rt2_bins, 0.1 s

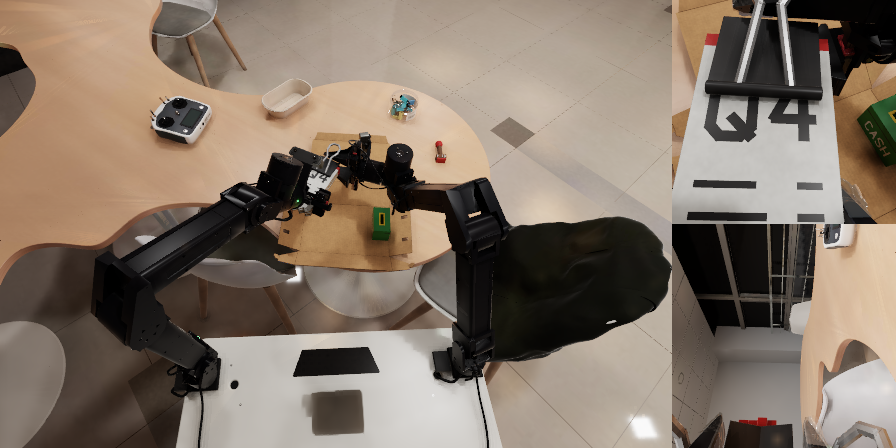R 471 -3 188, 35 94 -1, -4 0 -100, 37. L 373 48 194, 64 -37 -68, -51 -86 0, 70. Camera -145 12 875, 53 -3 -85, -5 -100 1

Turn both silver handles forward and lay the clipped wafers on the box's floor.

0 125 129 128 128 127 129 25 128 128 128 128 128 128 84
